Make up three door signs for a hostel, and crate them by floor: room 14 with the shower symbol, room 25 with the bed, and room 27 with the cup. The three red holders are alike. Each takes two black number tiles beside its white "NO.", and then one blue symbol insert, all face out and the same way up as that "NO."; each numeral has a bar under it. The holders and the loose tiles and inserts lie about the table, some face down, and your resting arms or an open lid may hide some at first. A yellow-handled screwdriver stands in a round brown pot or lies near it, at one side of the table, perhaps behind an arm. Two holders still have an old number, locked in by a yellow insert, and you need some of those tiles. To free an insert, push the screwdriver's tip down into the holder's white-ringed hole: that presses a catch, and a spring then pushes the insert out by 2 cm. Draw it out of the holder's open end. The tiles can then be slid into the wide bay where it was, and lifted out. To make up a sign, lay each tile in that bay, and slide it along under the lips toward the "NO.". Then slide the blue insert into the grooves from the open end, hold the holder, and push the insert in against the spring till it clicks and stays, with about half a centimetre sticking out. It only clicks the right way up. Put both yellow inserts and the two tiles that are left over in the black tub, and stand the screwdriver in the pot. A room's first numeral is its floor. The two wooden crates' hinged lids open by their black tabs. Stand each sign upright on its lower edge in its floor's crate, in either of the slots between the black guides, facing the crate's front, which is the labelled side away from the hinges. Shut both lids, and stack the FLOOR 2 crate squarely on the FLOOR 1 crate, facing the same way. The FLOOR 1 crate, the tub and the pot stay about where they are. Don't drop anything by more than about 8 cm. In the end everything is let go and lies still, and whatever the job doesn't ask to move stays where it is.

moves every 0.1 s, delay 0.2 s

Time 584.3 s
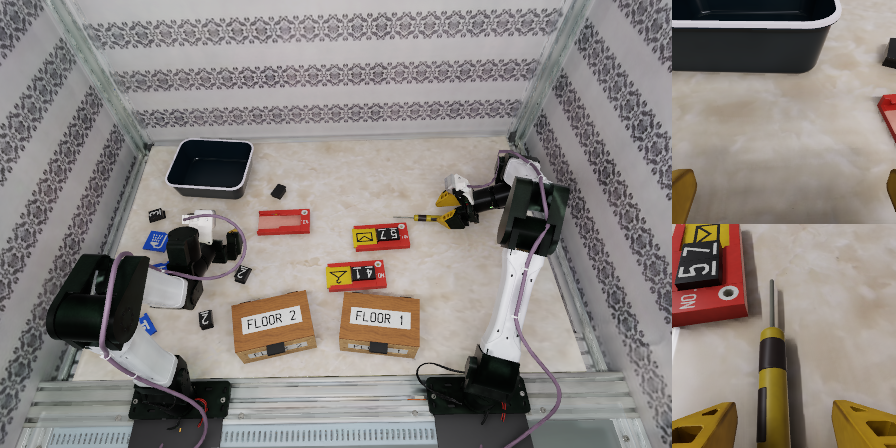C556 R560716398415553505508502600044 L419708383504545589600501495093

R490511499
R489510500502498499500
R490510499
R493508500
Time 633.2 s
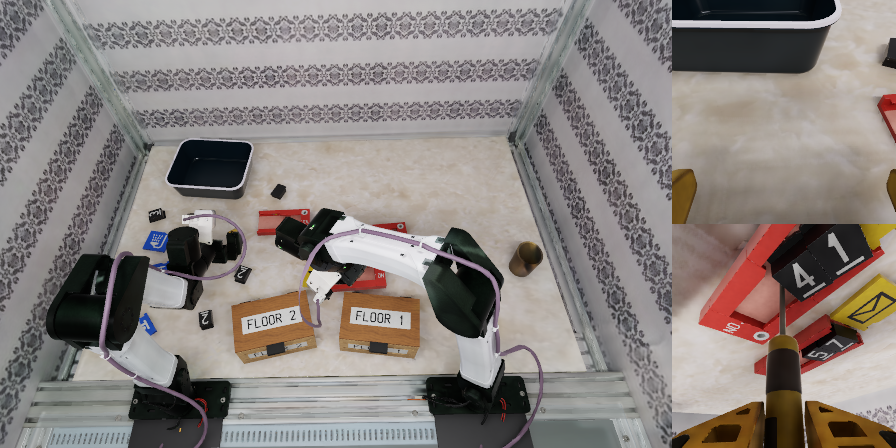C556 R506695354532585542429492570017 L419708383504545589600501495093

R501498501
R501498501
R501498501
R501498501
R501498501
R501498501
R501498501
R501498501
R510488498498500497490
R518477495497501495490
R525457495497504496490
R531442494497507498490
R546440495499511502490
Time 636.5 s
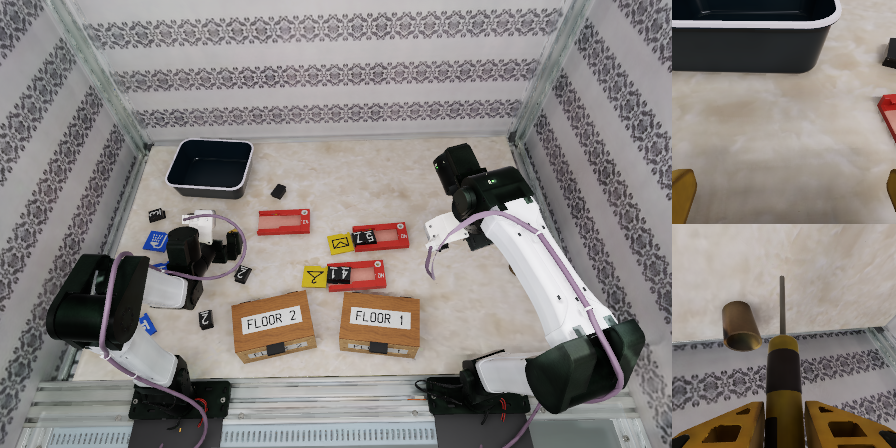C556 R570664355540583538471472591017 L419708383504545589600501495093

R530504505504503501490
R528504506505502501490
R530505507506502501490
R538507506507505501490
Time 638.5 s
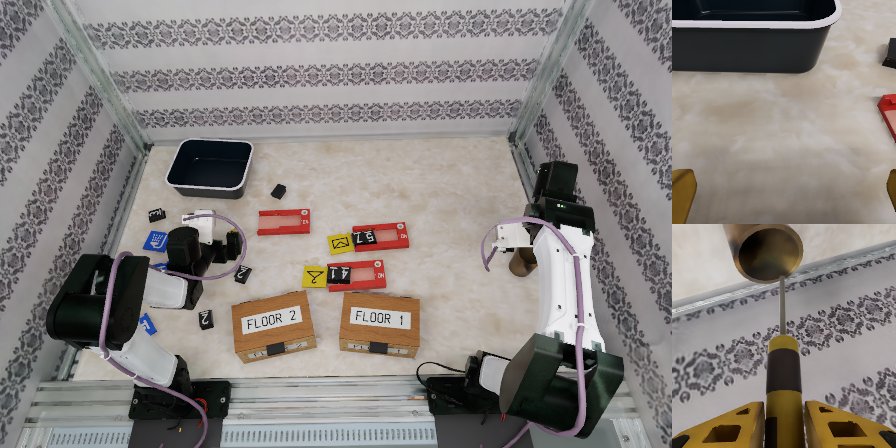C556 R607673352553579531499464593017 L419708383504545589600501495093

R500504504
R500503504
R500503503
R500504503
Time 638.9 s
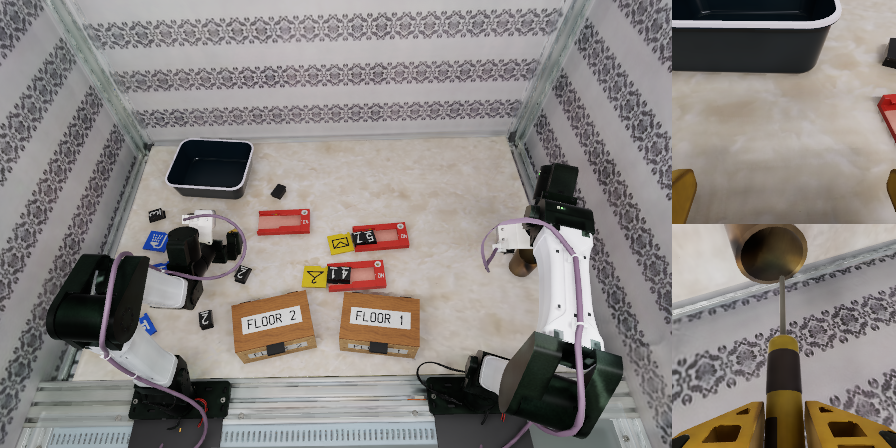C556 R607674352553579531500464593017 L419708383504545589600501495093

R499503502
R499501502
R499500502
hold
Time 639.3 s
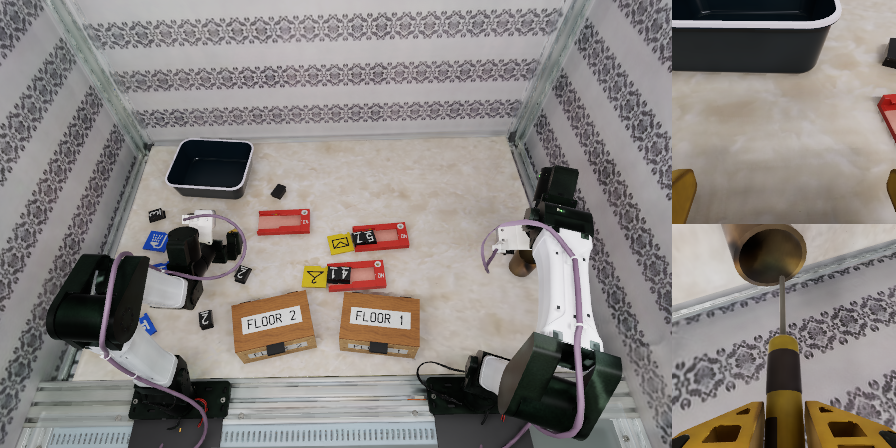C556 R607675352553579532499462593017 L419708383504545589600501495093

hold
hold
hold
hold
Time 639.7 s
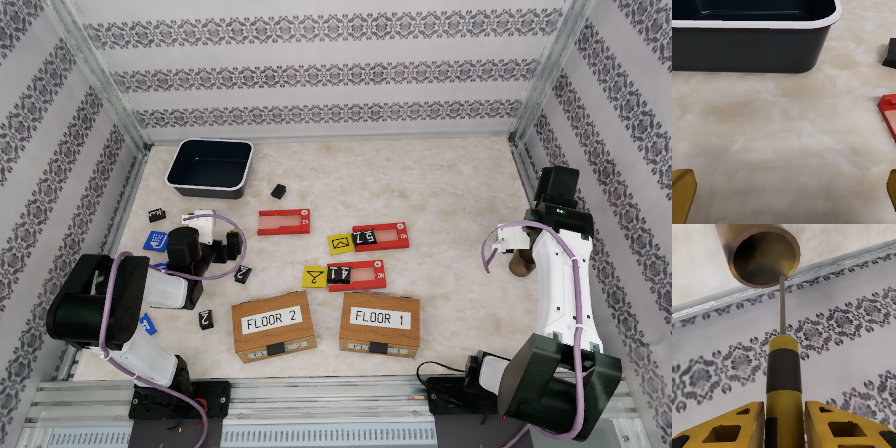C556 R607675353552578534499461592017 L419708383504545589600501495093

R499510501 L505506494494505503483
R498519504 L510513488489510505483
R498530506 L515510483486517508491
R500535509 L519503481485522509500
R500536513 L522493483487526509500
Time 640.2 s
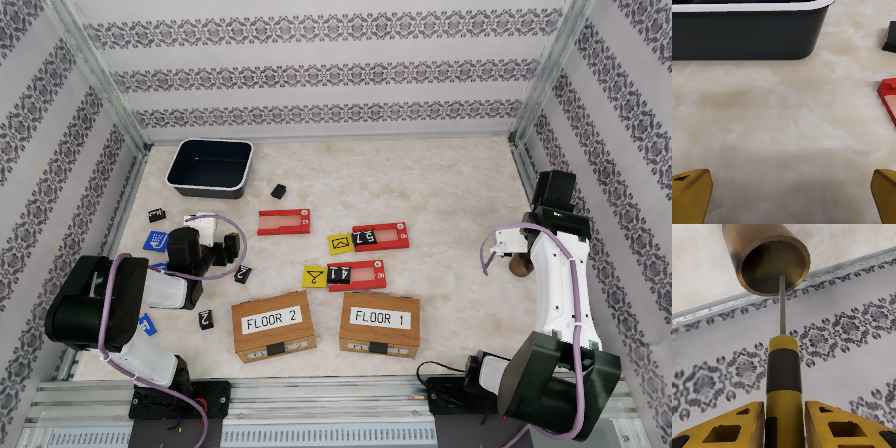C556 R607680352552579532499463593017 L421711380507552585599504490077

R500537515 L523489484488527509500
R501529516 L524491483488528508500
R501521514 L525493480488528507500
R501513513 L526494478489529506500
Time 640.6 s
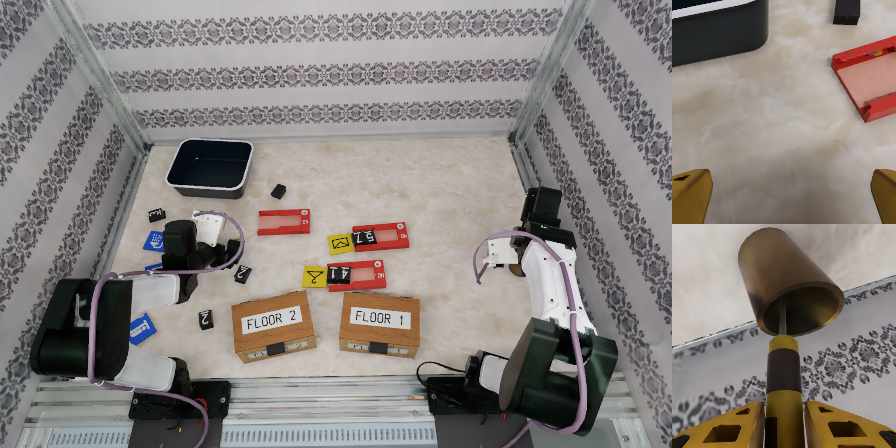C556 R607691353551580531499464593017 L426707378519558579595510470077

R501513511 L528492478490530506500
R500511507 L529491478491530505500
R499509505 L529490478492530504500
R499505504499501500514 L529491477493530502500
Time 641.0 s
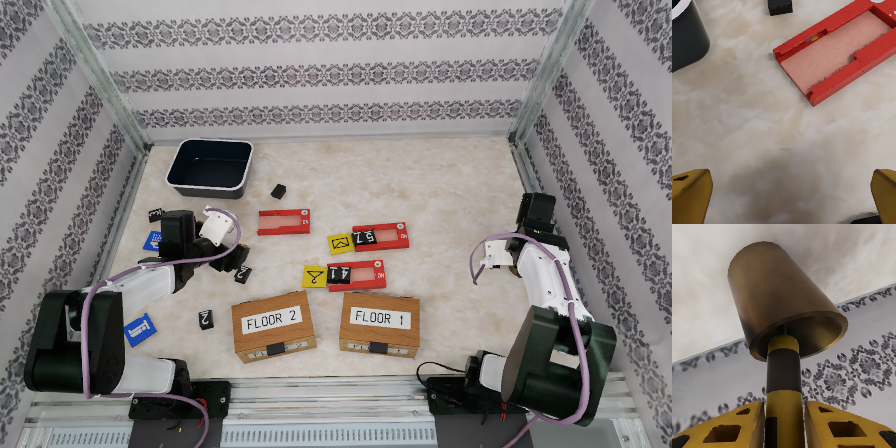C556 R607695355552579534498462592017 L432704374533567567584513447077

R499504503 L531492475493531501500
R499505502 L534495474493532500500
R499505502498501500493 L535498474493533499500
R499504502 L534502473492532497500
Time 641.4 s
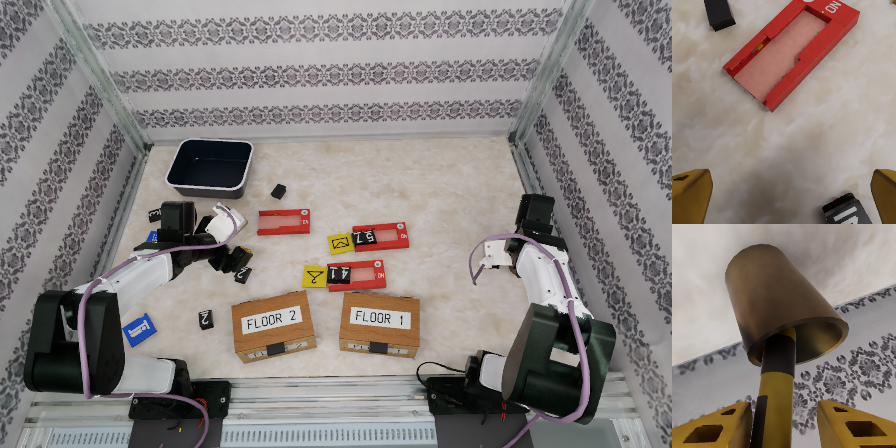C556 R607696356552578534498461592029 L438701371545571555567513427077

R500501502500501499504 L533504472492532496500
R502499501500501499516 L534504471493532495500
R503498500500501499512 L535503471494532493500
R502499500500501499521 L535504472494532492500
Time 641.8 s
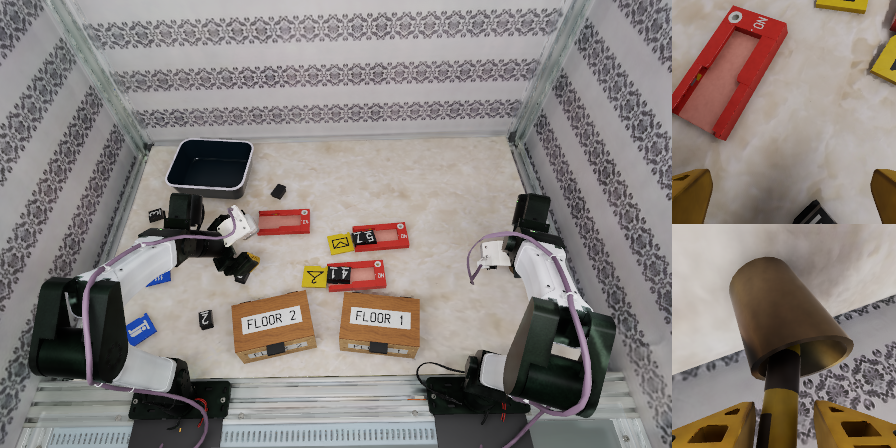C556 R606698356551579533499462593030 L446701367557573538545511411077

R502498500500501499517 L535505473495531490500
R496495490497502500510 L535507476495530488500
R490493480494503502500 L535508477495529487500
R482481474494504502500 L532509482494524488500
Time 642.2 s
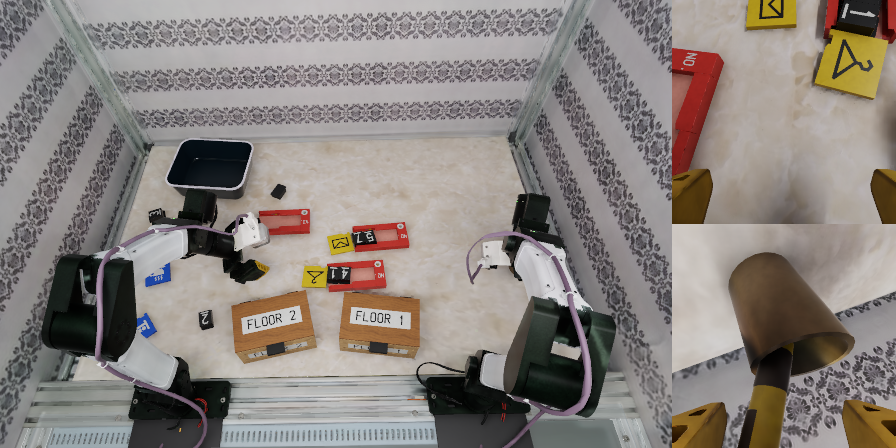C556 R607698356552579532499462593055 L456704362569570517516508402077

R478469471496506501500 L529509486494519489500
R480465474499506500500 L524507487494514490500
R475472481500507500500 L522507487494510493500
R468482486500507500500 L521507487494506494500
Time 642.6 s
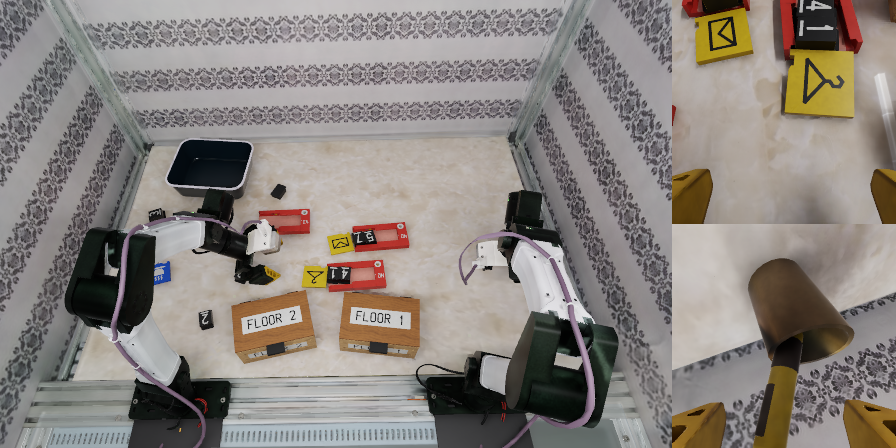C556 R602693353552580530501464593055 L463709361575566503499506400077

R467488490500506500500 L520506488494504495500
R468495494500506500500 L515503490494503496500
R469501497500506500500 L509503489492501496500
R466505501499505500500 L505503488491501497500
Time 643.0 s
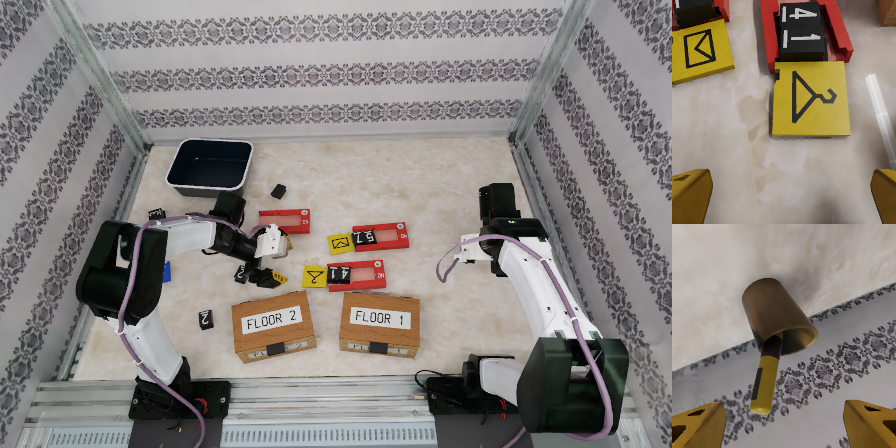C556 R591686353553578533502460592055 L467711360576565499493507400077

R468505501498503500500 L505503488491501497500
R474503500498502499500 L505503488491501497500
R480502498497502499500 L505502488491501497500
R484501496496501498500 L504501489492501497500
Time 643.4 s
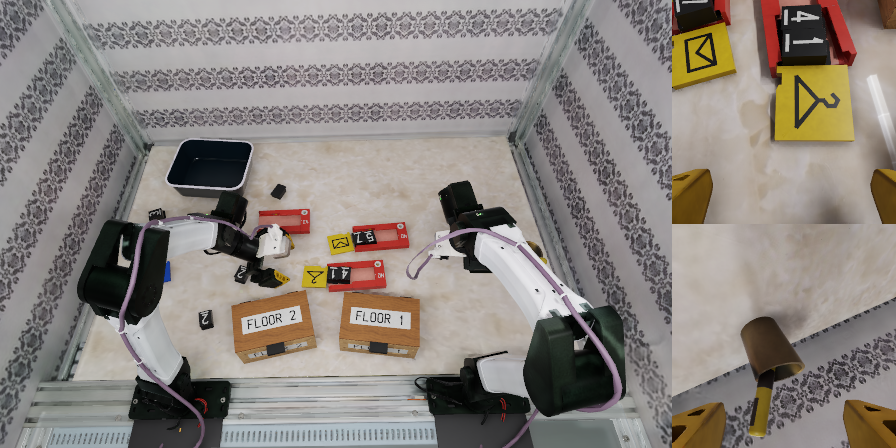C556 R578688357552578534502458591055 L468712360576564499493507400077

R488500496496501498500 L503500491494501498500
R493499494496501498500 L501500493496501499500
R496499494496500498500 L500500495
R497499493495500498500 L499500497
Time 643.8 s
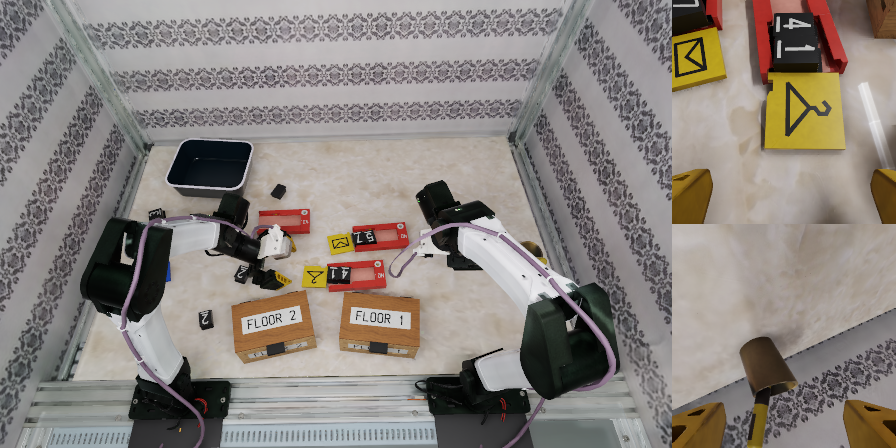C556 R571689359551578535502458591055 L469712358578562495492502400077

R496500494495499497500
R495500495495499497500
R495500494495499497500
R497499494495499497500
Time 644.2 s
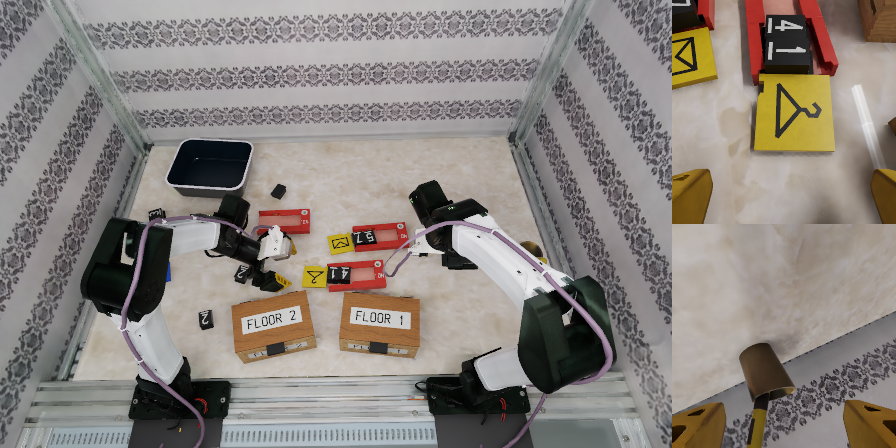C556 R568690359551578535501458591055 L469712357578562494492500400077

R500498493495499497500
R503498492495500497500
R504498492495500497500
R504498492495500497500
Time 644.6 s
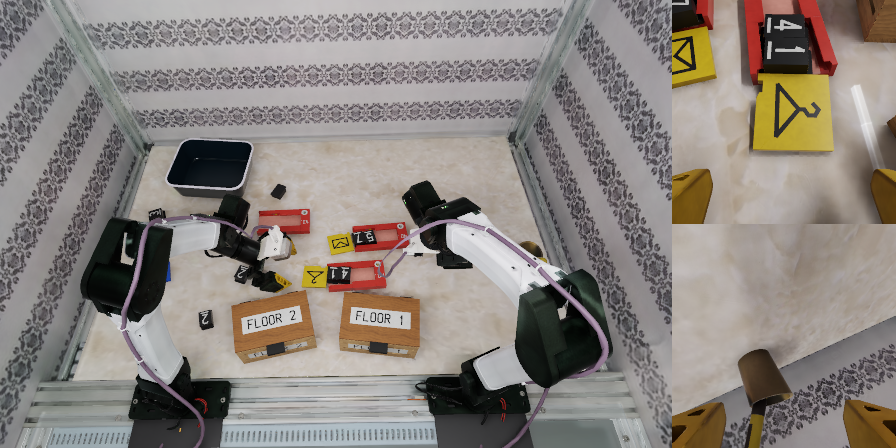C556 R566690360551578536500458591055 L469712357578562494492500400077

R504498492495500497500
R503498492496500498500
R503499494497500498500
R502500495
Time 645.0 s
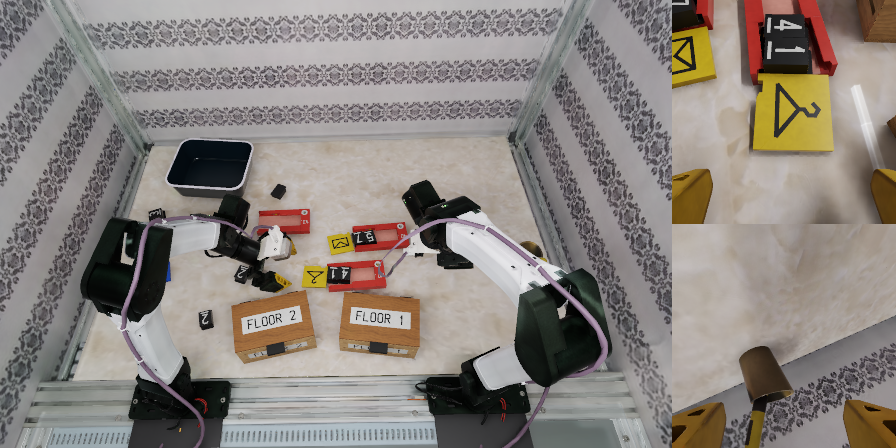C556 R567690359552579534499461592055 L469712357578562494492500400077

R501500498
hold
hold
hold
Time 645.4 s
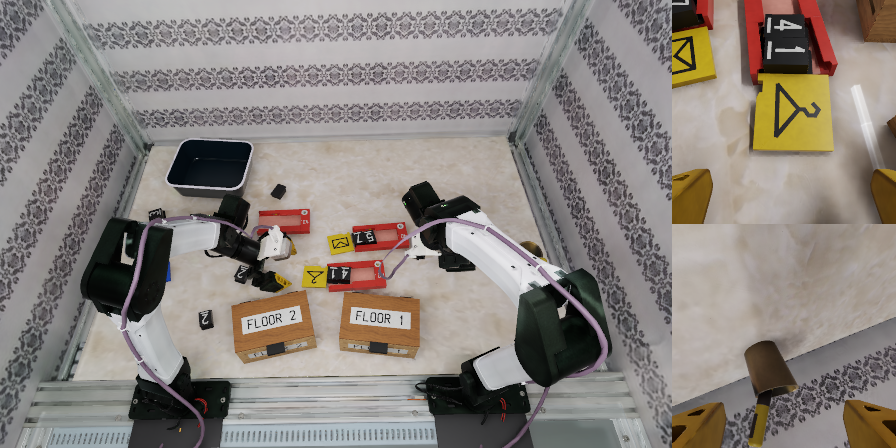C556 R567690358553578532499463593055 L469712357578562494492500400077

R491503498497499506538 L508501505503500496500
R483507495494497511538 L516502508505499492500
R470510495490495518520 L523509503503500491500
R460513494487494524500 L528517495500501491500
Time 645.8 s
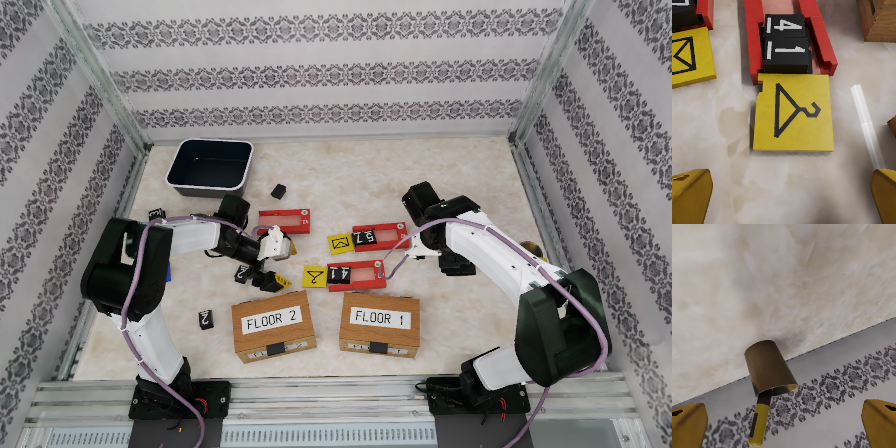C556 R567689358552579532499463593083 L470712358579562494492501400077

R453513494485493527500 L524520488496501495500
R450513493485492528500 L519518488495500497500
R448512493485491529500 L511509493497499498500
R448512493485490529500 L506505496498498498500
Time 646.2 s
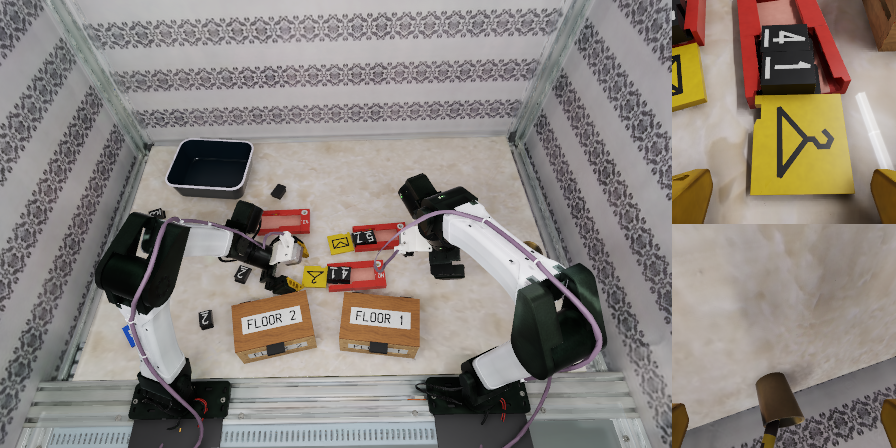C556 R558691358536589527502470595093 L477717357581558493489503401077

R448510494485490530500 L502505496498498498500
R448509494486491530500 L500505495497499499500
R448508496487490531500 L500505494497499499500
R448507497488490532500 L500505494497499499500
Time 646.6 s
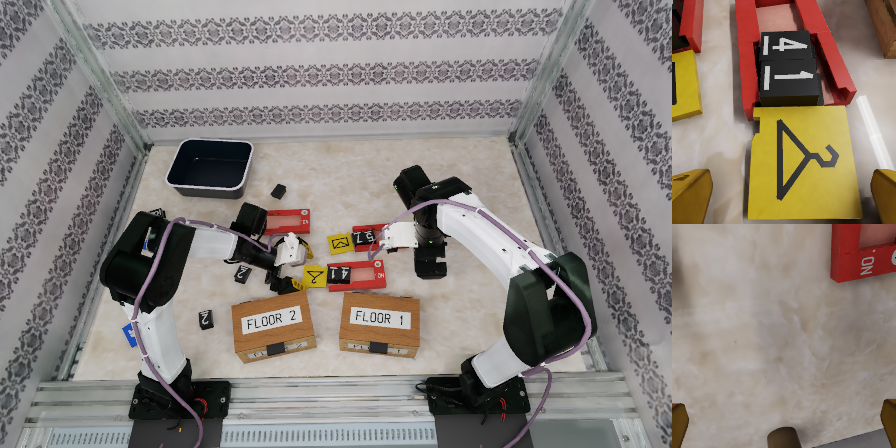C556 R544694358510598517501483598093 L479717357582557493490503401077

R449511500490490532500 L500504494
R450512504492490532500 L501502496
R461509506496492527500 L502500498
R471513506497494522500
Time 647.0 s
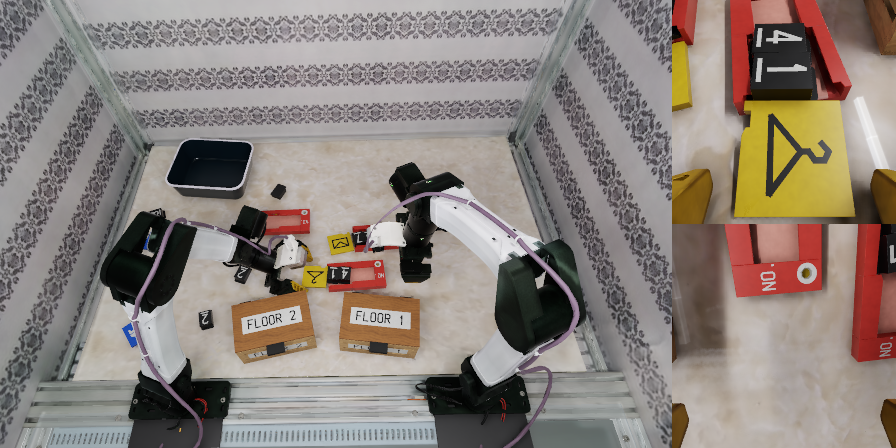C556 R534697356490599506498494600093 L479719356582557493491501400077

R478516503497496519500
R483522501496496516500
R486521499495496514500
R487517498497497511500
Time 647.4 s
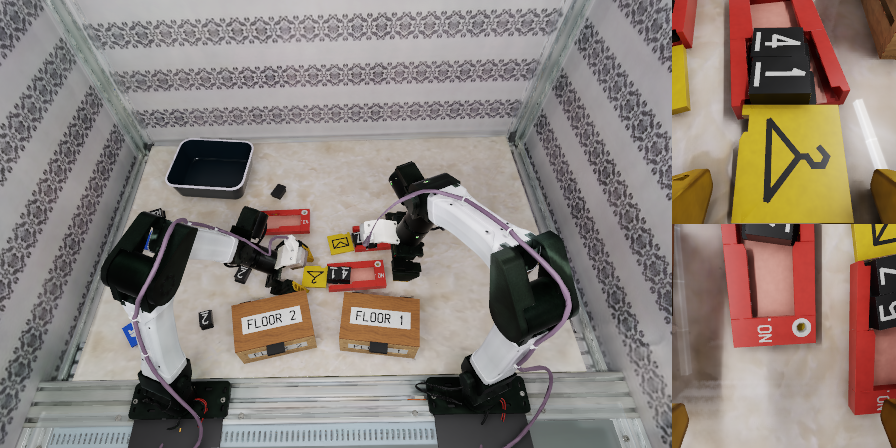C556 R527701358475597501495497600093 L479719356583556493491501400077

R488513497498497509500
R489513495498497508500
R490514495497498507500
R490515494497498507500
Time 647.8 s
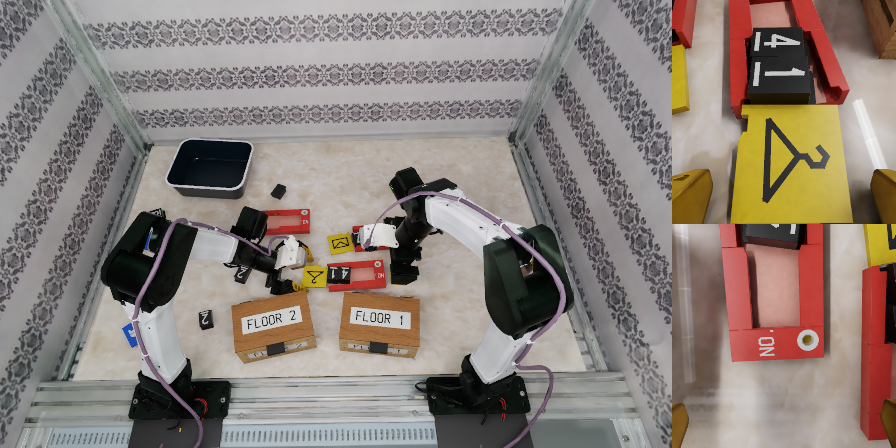C556 R527704358472596500495499600093 L479719355583556493491501400077

R489515493497498506500
R489513493497498506500
R489510494497498507500
R491508495497498507500
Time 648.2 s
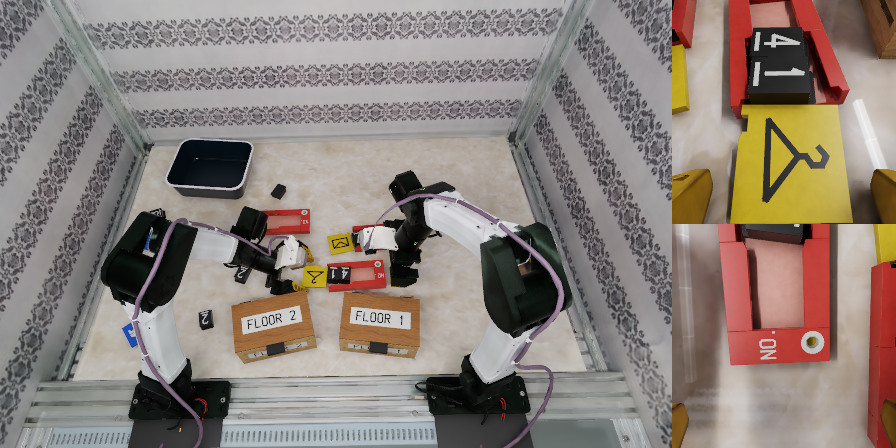C556 R527707358473596499494499600093 L479719355583556493491501400077

R491507495497499507500
R492507495497499507500
R492507495497499507500
R492505495498499506500
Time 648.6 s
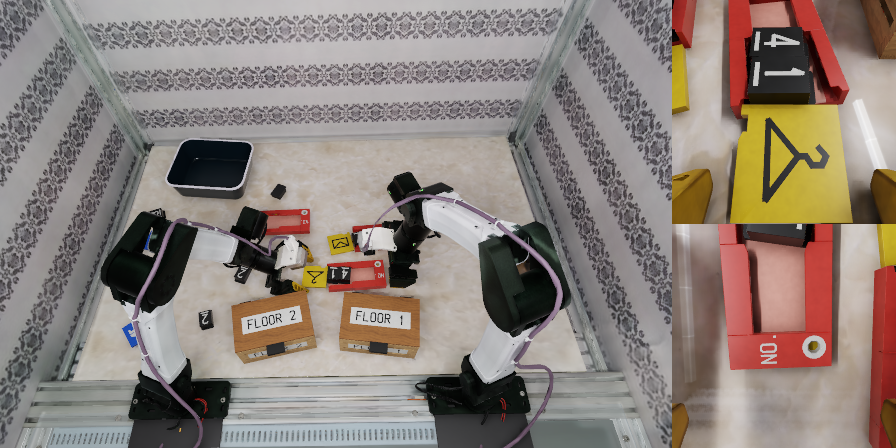C556 R526708357472596499494499600093 L479719355583556493491501400077

R494502497499499505500
R495499500500499504500
R497499501
R499499500
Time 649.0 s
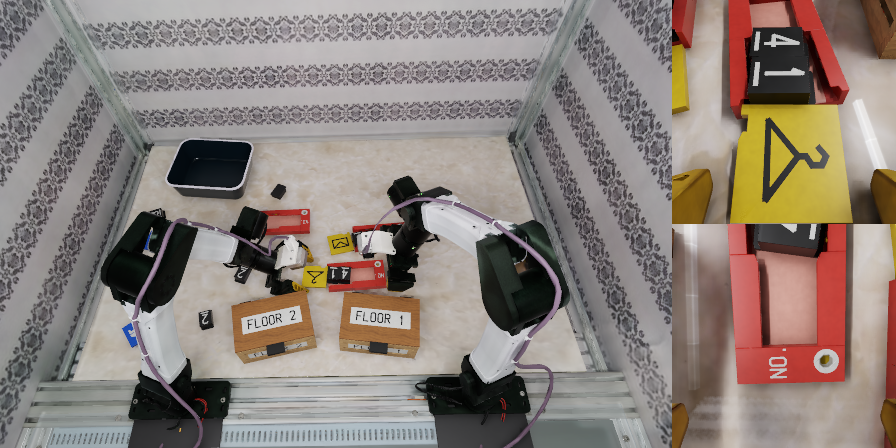C556 R524709356468595496493502600093 L479719355583556493491501400077

hold
hold
hold
hold
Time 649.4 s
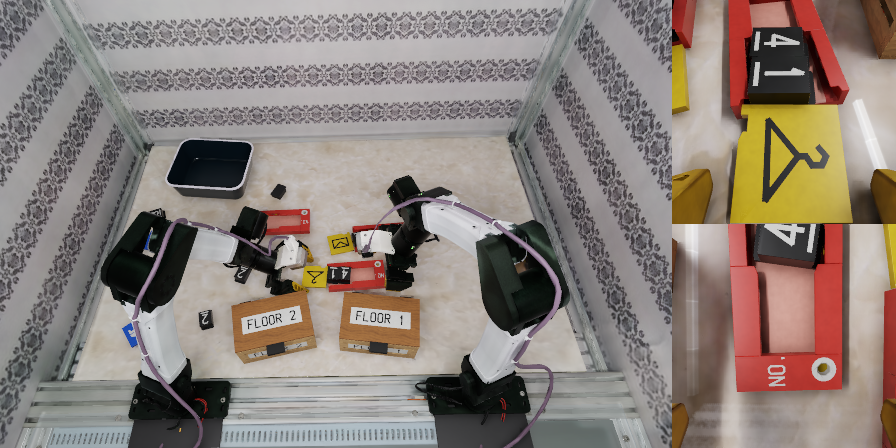C556 R523709356466594496493501600093 L479719355583556493491501400077

R497505504501500500500 L499500500500500500472
R491510509503501501500 L499500500500500500472
R489516509 L499500500500500500486
R489519506 L499500500500500500494
R490517503 L500500500500500500494
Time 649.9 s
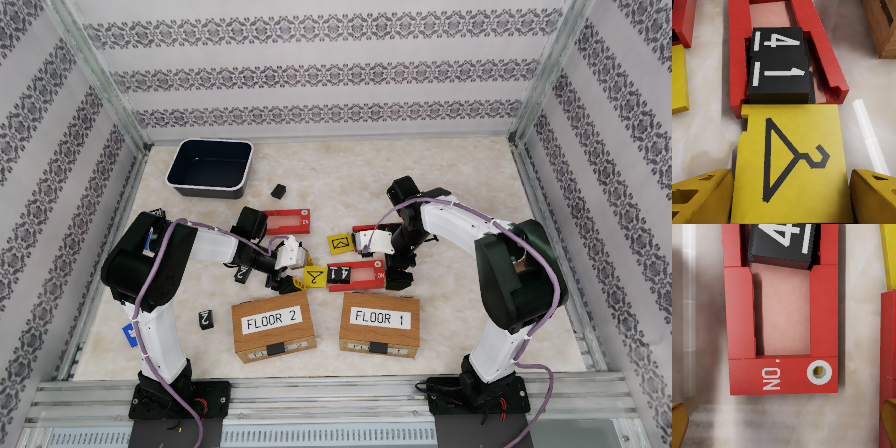C556 R523711358466594498493500600093 L479719355583556493491501400056

R491513503501501500500 L500500500500500500494
R493509503 L499500500500500500504
R494508502500501500500
R496509499
